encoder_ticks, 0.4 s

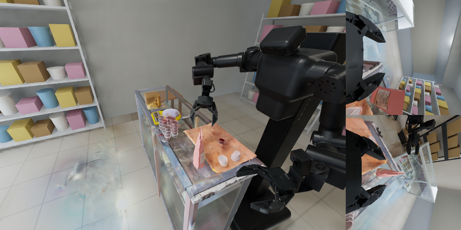R joints 103 -129 -102 -120 -84 42 -9, 460 21 202, 38 66 -65, 87 -50 0, 89. L joints 14 7 27 -127 6 33 -39, 478 330 144, 92 -27 -27, -28 -96 1, 103. Camera 783 530 618, -26 -82 -51, -95 31 0
3219,577,892,681,1088,2524,1943,89,2211,2125,2353,606,2117,2424,1609,103

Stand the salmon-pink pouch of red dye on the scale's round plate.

3232,540,905,718,1112,2512,1943,81,2211,2125,2353,606,2117,2424,1609,103
